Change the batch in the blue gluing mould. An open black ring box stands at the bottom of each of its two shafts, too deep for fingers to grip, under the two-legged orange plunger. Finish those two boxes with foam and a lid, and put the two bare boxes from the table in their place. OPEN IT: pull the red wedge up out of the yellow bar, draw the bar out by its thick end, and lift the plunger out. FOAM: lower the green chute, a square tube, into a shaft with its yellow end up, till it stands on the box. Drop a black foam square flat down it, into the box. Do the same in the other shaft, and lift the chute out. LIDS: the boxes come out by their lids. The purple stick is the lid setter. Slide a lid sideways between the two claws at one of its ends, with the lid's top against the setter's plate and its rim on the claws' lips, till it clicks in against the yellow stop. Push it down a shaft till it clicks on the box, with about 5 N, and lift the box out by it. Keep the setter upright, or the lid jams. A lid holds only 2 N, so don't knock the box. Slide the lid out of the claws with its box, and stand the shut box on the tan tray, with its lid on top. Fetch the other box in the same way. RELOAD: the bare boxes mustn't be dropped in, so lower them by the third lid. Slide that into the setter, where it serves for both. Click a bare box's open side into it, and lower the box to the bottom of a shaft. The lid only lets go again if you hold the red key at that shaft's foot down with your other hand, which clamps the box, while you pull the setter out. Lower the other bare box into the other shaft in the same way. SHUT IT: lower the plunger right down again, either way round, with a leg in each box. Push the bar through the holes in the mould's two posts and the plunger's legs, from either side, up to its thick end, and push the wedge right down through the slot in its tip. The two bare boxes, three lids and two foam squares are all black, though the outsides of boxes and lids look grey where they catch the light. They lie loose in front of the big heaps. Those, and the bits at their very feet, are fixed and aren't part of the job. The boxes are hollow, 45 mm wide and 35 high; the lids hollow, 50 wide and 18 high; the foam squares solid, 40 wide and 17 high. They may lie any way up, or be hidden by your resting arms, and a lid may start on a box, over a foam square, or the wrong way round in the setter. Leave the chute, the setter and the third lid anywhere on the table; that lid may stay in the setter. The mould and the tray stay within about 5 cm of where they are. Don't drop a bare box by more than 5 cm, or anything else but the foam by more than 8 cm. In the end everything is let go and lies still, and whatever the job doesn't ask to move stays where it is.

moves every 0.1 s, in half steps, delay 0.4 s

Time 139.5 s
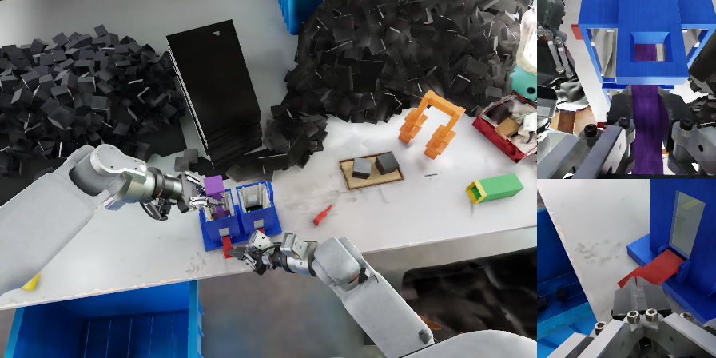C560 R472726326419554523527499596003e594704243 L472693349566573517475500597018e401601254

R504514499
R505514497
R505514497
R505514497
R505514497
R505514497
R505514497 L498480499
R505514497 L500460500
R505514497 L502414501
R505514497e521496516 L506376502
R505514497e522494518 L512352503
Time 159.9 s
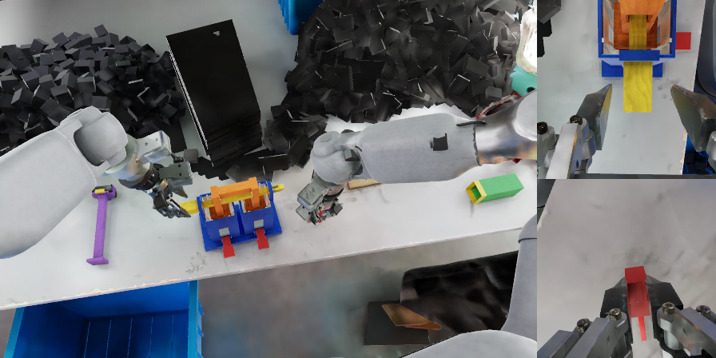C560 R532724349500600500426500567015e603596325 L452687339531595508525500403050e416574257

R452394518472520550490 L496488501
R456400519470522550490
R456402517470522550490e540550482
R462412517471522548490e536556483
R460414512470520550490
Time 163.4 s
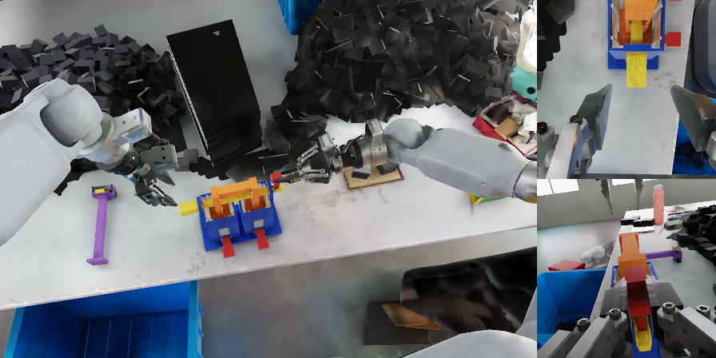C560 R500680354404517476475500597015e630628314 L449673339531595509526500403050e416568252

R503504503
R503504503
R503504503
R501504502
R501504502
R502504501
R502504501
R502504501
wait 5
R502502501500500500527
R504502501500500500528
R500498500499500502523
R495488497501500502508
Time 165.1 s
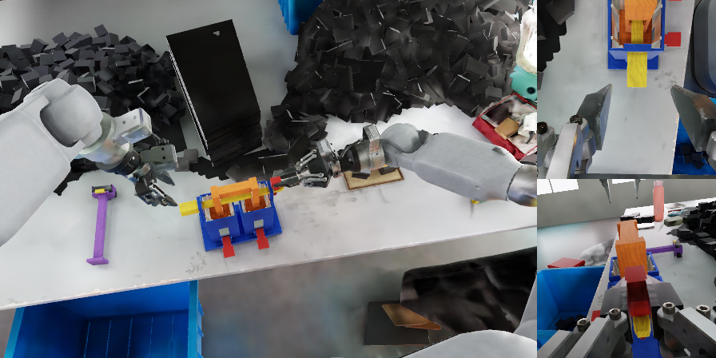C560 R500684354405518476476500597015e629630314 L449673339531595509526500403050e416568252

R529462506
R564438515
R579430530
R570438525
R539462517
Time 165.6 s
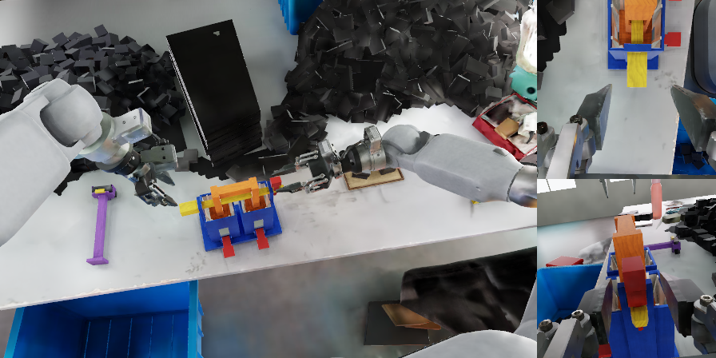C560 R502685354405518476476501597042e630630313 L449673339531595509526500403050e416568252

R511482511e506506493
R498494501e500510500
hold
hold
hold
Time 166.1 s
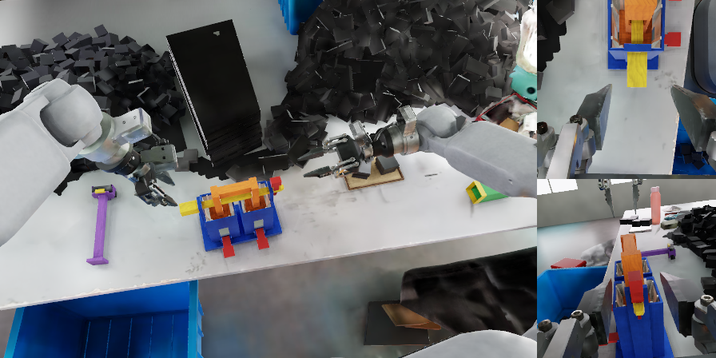C560 R516674358404518477476500597042e637626307 L449673339531595509526500403050e416568252

hold
hold
hold
hold
hold
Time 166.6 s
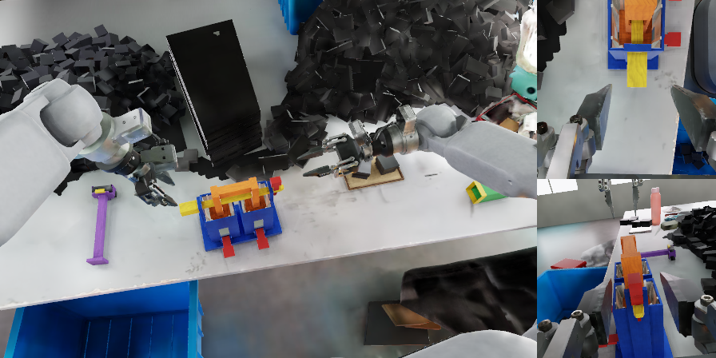C560 R516673358404518477476500597042e637627307 L449673339531595509526500403050e416568252

hold
hold
hold
hold
hold
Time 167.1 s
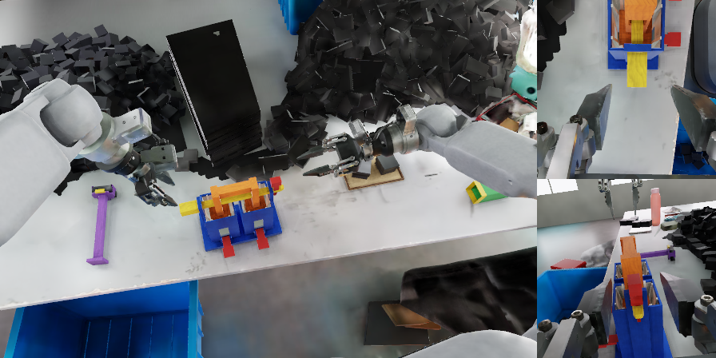C560 R516673358404518477476500597042e637627307 L449673339531595509526500403050e416568252

hold
hold
hold
hold
hold
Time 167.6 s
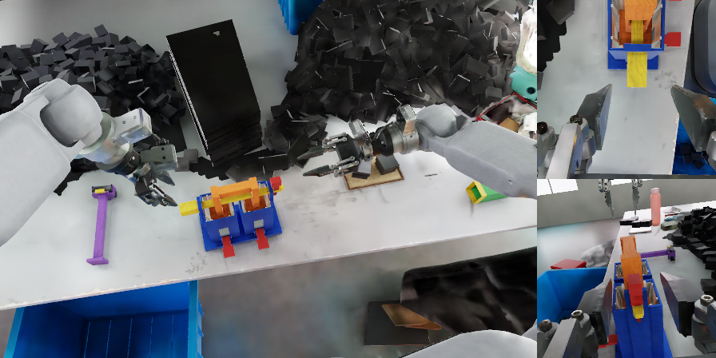C560 R516673358404518477476500597042e637627307 L449673339531595509526500403050e416568252

done
